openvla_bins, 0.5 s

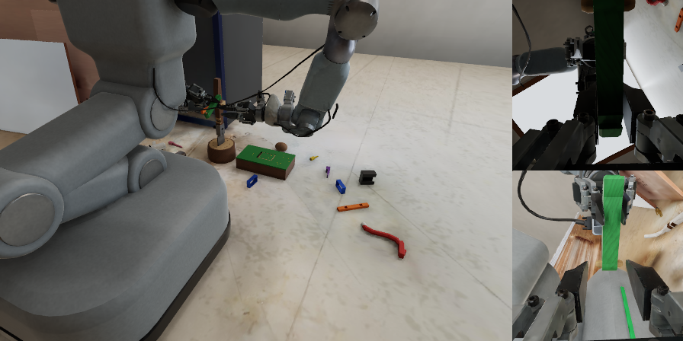R -116 -205 1044, -95 -12 28, 20 46 86, 35. L -136 -239 1076, 86 36 -36, 15 49 86, 17. Camera 755, 0 -83 -56

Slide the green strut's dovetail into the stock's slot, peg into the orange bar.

129 131 133 109 151 130 89 130 144 149 102 82 168 0
